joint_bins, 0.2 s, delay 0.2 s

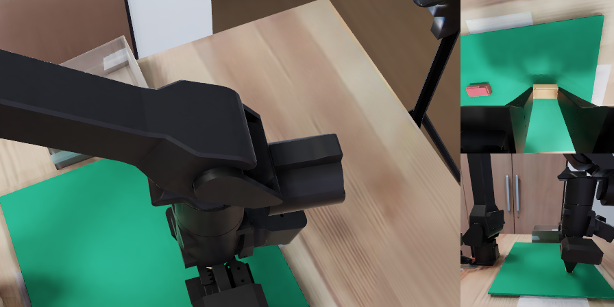R joints -12 89 52 -54 0 -6, 235 -50 33, -3 1 -100, -11 -99 -1, 28. Camera 153 -295 692, 20 47 -86, 92 -40 0

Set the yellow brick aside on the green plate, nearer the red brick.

128 129 128 128 128 128 57
